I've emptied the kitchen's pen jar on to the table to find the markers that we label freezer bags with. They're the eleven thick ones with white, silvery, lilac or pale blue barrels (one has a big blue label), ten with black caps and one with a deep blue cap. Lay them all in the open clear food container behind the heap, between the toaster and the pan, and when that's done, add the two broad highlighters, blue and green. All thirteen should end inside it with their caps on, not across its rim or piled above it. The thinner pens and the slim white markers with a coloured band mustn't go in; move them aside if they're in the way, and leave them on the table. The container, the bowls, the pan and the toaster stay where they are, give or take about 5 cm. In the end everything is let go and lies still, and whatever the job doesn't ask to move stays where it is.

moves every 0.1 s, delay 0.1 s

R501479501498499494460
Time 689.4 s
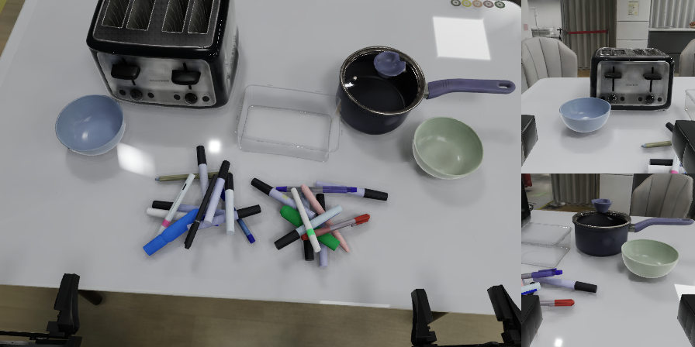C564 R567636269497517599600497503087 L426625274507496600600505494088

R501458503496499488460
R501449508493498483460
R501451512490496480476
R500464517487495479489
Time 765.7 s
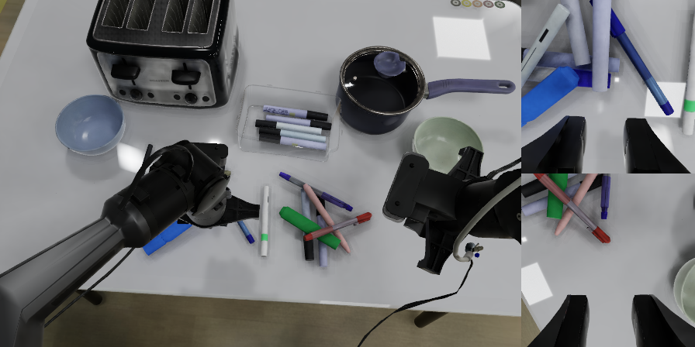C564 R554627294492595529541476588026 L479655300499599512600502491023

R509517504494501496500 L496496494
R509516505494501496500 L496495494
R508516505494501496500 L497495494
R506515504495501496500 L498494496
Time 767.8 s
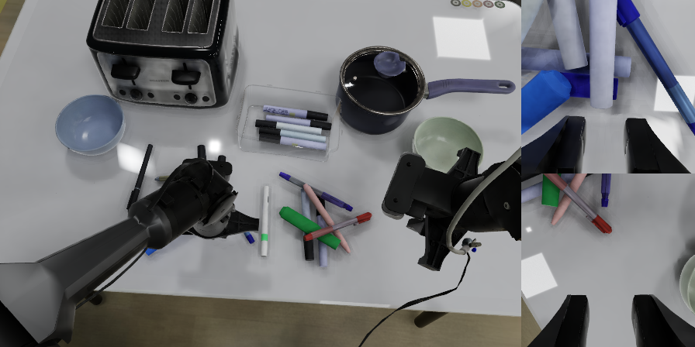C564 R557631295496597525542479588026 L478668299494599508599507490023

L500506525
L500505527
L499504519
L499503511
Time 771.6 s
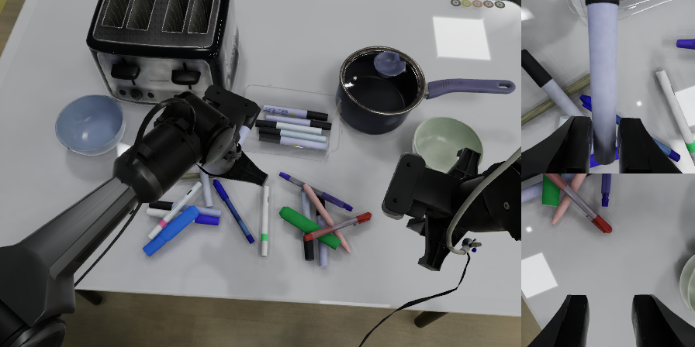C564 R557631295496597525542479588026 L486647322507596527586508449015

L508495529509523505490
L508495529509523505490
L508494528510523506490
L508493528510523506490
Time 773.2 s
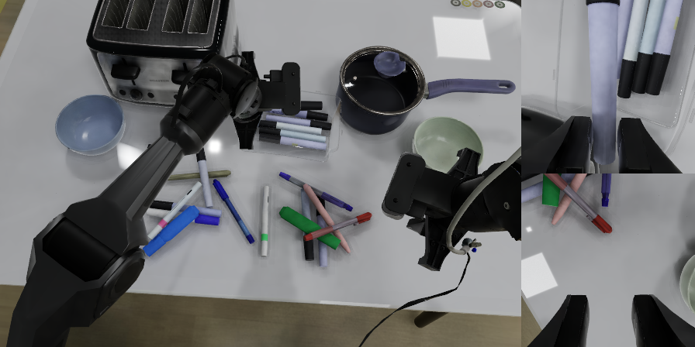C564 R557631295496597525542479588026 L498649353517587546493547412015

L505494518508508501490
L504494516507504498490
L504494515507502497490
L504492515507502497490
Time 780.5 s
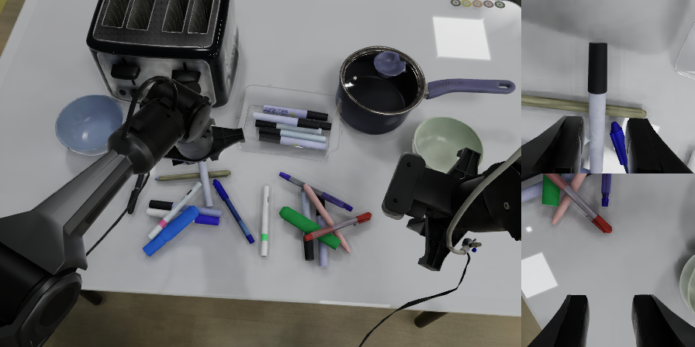C564 R557631295496597525542479588026 L473656331499597522598497519025

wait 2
L497513505502500502504
L494527510505499504500
L494531513506499504500
L498529513505499502500
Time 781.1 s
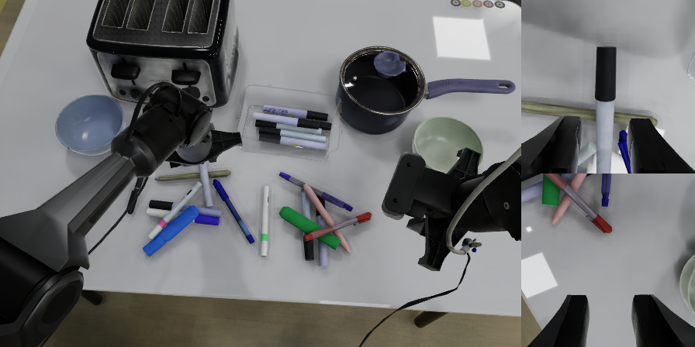C564 R557631295496597525542479588026 L471661332496597524598500519028

L501525512504500501500
L502517509
L502511506
L502506504
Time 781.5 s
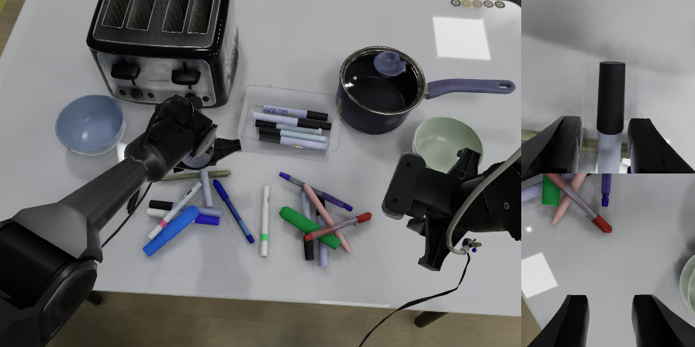C564 R557631295496597525542479589026 L470669334493596527598501520028

L502503504
L502501504501500499472
L502501503501500499472
L502500503501500499486
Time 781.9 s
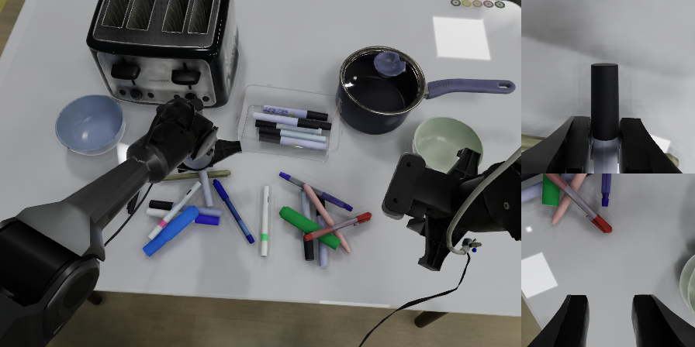C564 R557631295496597525542479589026 L470671334493596527598501519015

L502499503501500499486
L502499503501500499486
L502488500
L503477496
L502462495502500499490
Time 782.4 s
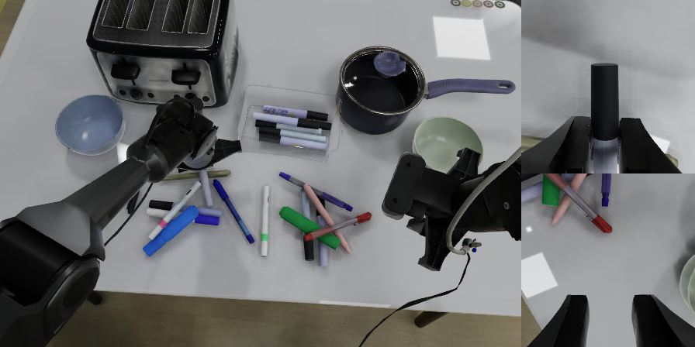C564 R557631295496597525542479589026 L470670335493596527598501520015

L503448495503500498490
L503441497504500498490
L503440496503501498490
L502459496
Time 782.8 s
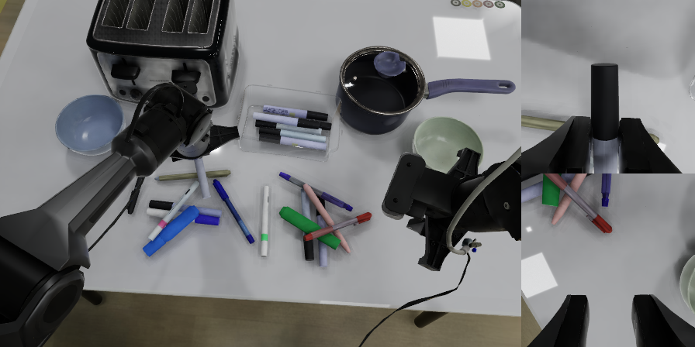C564 R557631295496597525542479589026 L470656335494595530598500521015

L502477495
L503489496
L503493497
L503493497
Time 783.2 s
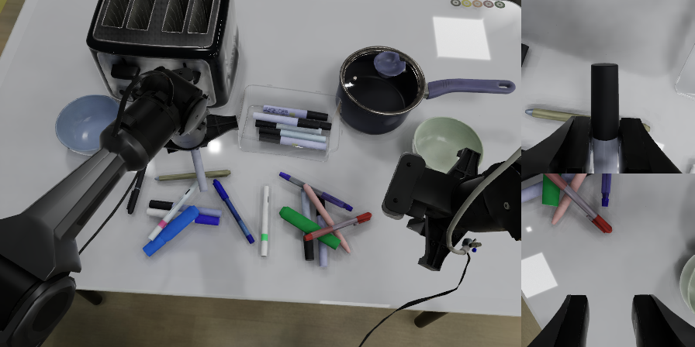C564 R557631295496597525542479589026 L470650334494595530598499521015

L503493498
L503493499
L502495499
L501497499
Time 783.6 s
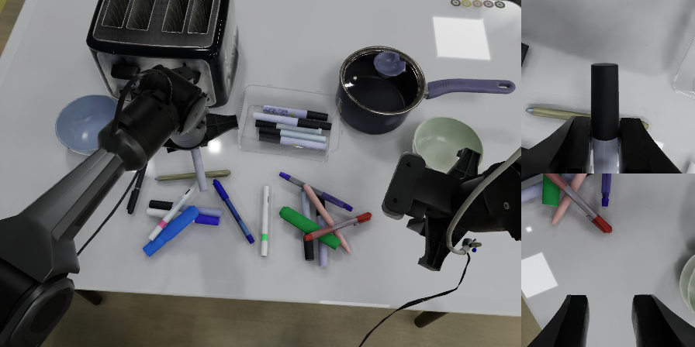C564 R557631295496597525542479589026 L470649334495595530598499520015

hold
hold
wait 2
L511496504501508501490
L520490508502516501490
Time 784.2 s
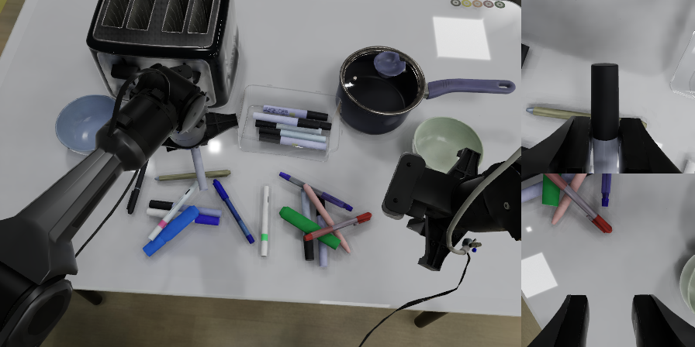C564 R557631295496597525542479589026 L471648334496595531598498519015

L526488511503522502490
L527492512503525503490
L525497511503525504490
L524499511504525504490
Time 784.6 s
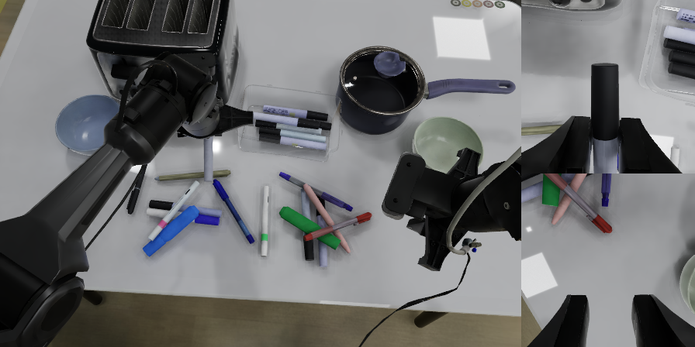C564 R557631295496597525542479589026 L479643337502594535600499495015

L523499511504525504490
L524499512505525503490
L524499512506524503490
L524499512507524503490
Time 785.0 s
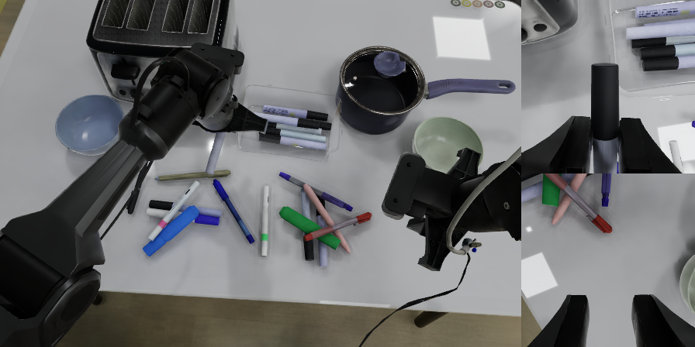C564 R557631295496597525542479589026 L485642340508593536594504467015

L525497513509524503490
L525496514510525502490
L525496514510525502490
L526495515511524502490
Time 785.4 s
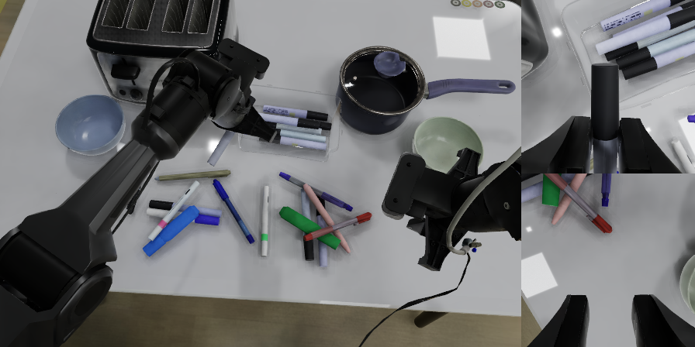C564 R557631295496597525542479589026 L491643342514591538581511443015

L526494515511524502490
L527493515512523502490
L527492514513523502490
L527492514513523502490
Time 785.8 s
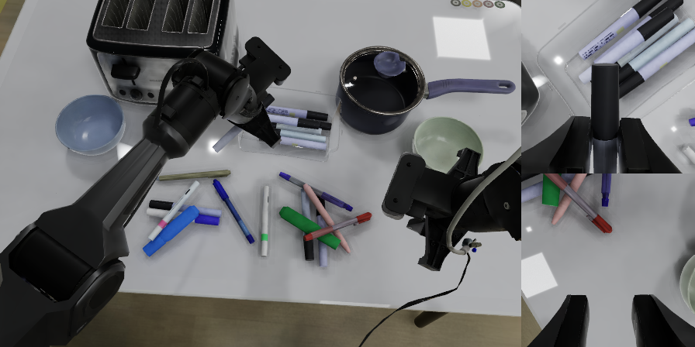C564 R557631295496597525542479589026 L498643345520589541562520424015

L528491515514523502490
L528490515514523501490
L528489515515522501490
L529488515515522501490
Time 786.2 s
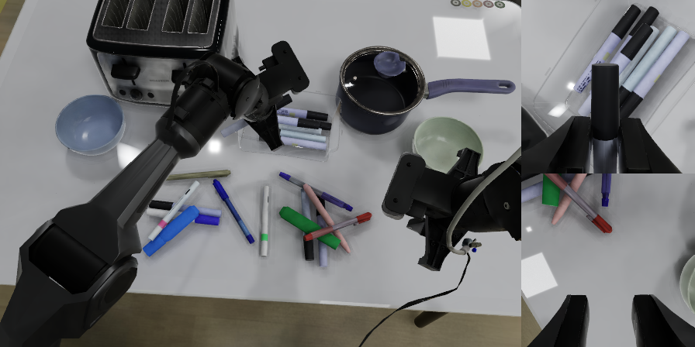C564 R557631295496597525542479589026 L504643348527586543539531413015

L530490516516522502490
L531492517517521502490
L530497518517521501490
L529501518517520501490
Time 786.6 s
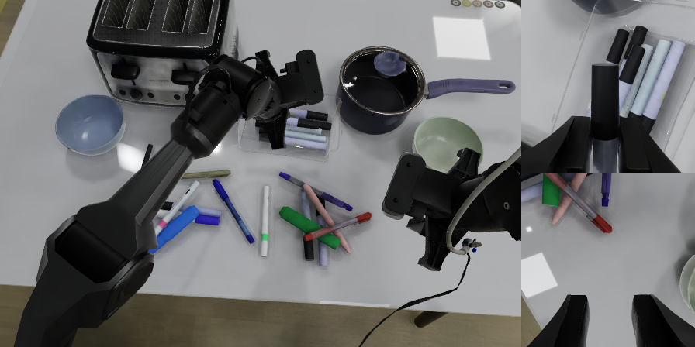C564 R557631295496597525542479589026 L511645351533583546513544411015

L524503517514515499490
L519502516511508496490
L516499514508504494490
L515494513507502493490
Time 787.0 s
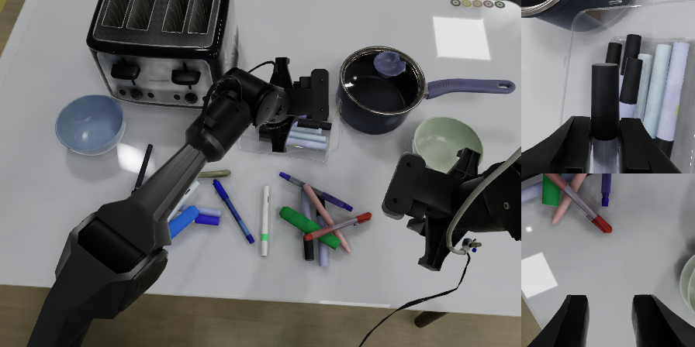C564 R557631295496597525542479589026 L516653354537581546495551414015

L513491511507501493490
L512489511507501493490
L512488510506501493490
L512490509506500494490
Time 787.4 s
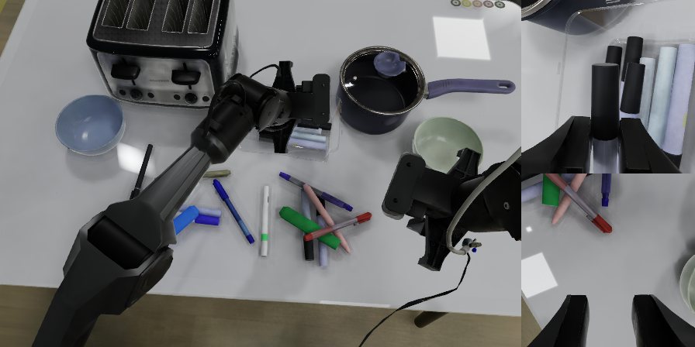C564 R557631295496597525542479589026 L518656356538580547494553415015

L512489509506500494490
L511487509506500493490
L510483509506500493514
L509480509506500493512
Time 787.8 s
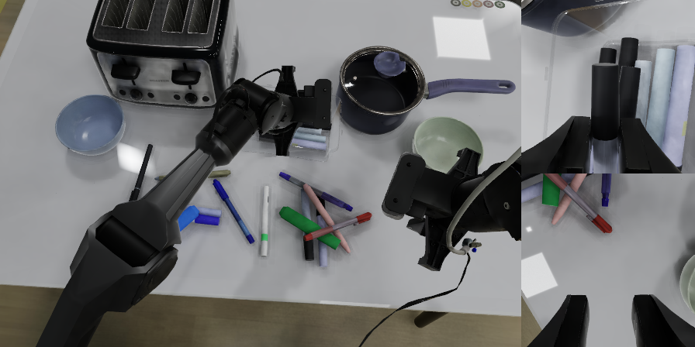C564 R557631295496597525542479589026 L519659356538580547493553416016

L508479508505499493509
L507480507505499493500
L507482506504499494500
L506482505504499494500
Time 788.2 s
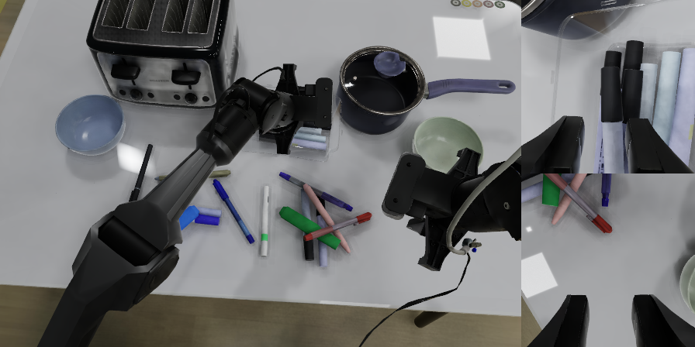C564 R557631295496597525542479589026 L520659357539579548493554416025

L505483505504499494500
L504488504503499496500
L502490503502500497500
L501492501
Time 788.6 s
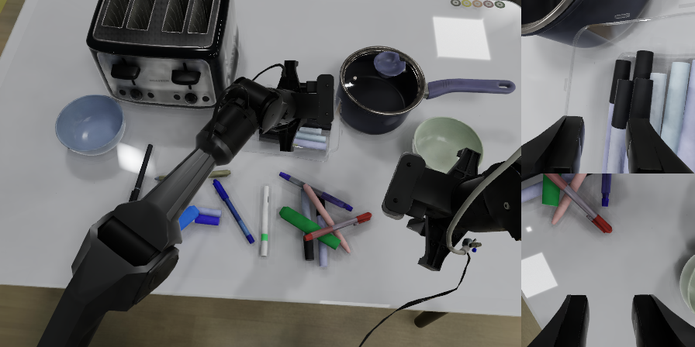C564 R557631295496597525542479589026 L521657358542576550495556418025

L500494501
L500496501
L500498500
hold
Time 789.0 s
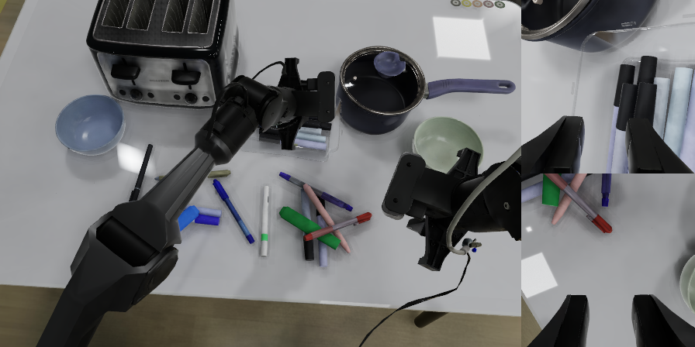C564 R557631295496597525542479589026 L522655358543575550496557418025

hold
L500502500
L500502500
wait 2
L500502500
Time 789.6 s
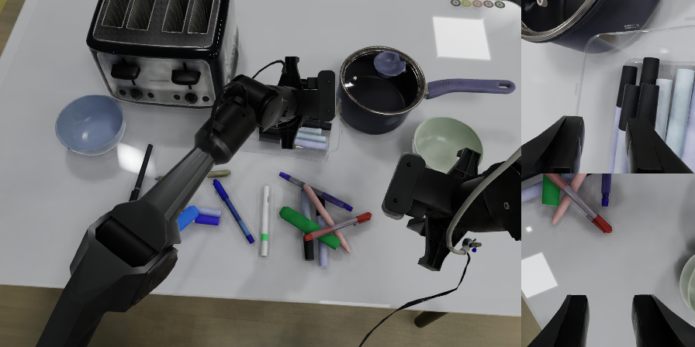C564 R557631295496597525542479589026 L522654358543575551496558418025

L500503499
L499504499
L499504499
L499504499
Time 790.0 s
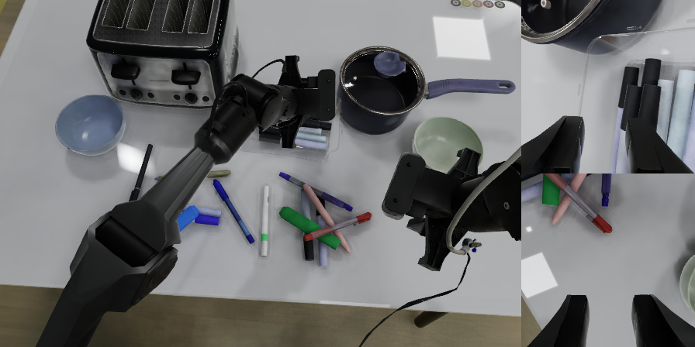C564 R557631295496597525542479589026 L522654358543574551496558418025

L500503500
L500502500
hold
hold
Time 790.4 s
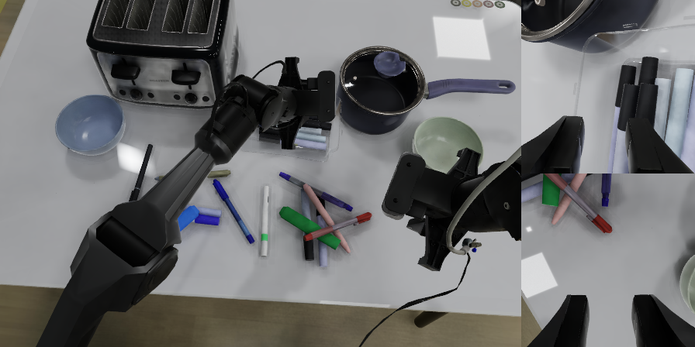C564 R557631295496597525542479589026 L522655358543575550496557418025

hold
hold
hold
hold
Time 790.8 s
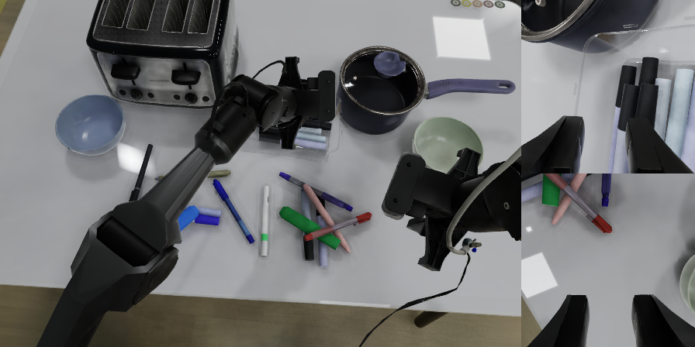C564 R557631295496597525542479589026 L522654358543575550496557418025

hold
hold
L489487490497497499500
L478472480493494498500
L469472475489490496500
